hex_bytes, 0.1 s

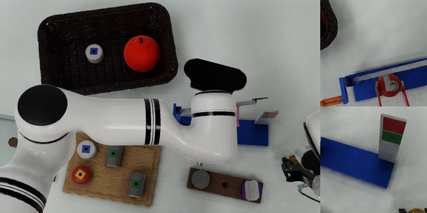R 288 986 178, -15 87 47, 95 0 30, 28. L 84 895 208, 5 99 17, 96 0 -27, 44. Camera 1025, 0 96 29, 100 0 0

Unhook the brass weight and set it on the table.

7EB7FC84A7FD80A802FFF80080080080080080072C
